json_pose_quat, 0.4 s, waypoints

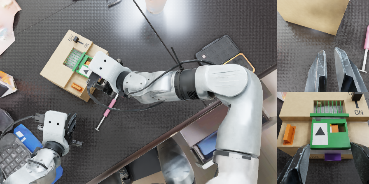R 355 -2 103, 62 54 -57, 65 -76 0, 53. L 272 108 56, 64 -41 -65, -53 -85 1, 10. Camera 142 -47 720, 19 -6 -98, -35 -94 -1
{"right": {"position": [0.355, -0.002, 0.103], "rotation": [0.160, -0.830, -0.309, -0.435], "gripper": 0.053}, "left": {"position": [0.272, 0.108, 0.056], "rotation": [0.118, 0.873, -0.249, 0.402], "gripper": 0.010}}

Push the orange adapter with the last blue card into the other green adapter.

{"right": {"position": [0.360, 0.001, 0.104], "rotation": [0.157, -0.829, -0.310, -0.438], "gripper": 0.013}, "left": {"position": [0.271, 0.109, 0.056], "rotation": [0.118, 0.874, -0.248, 0.401]}}
